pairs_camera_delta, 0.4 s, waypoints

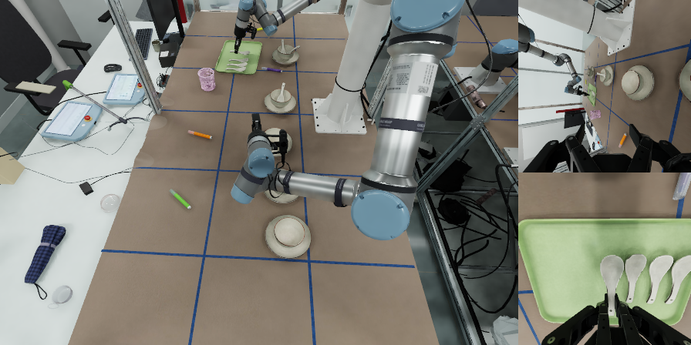R -150 -804 1742, -25 52 82, -15 81 -56, 16. L -12 -170 1027, -7 -48 88, 4 88 48, 87. Camera 1016, 0 -57 -82

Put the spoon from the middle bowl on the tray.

R: position x=-2 y=+14 z=+22 rotation rx=-1.1 ry=+5.9 rz=-3.4 grip=-16 | L: rotation rx=+0.1 ry=+0.0 rz=+0.0 grip=+1
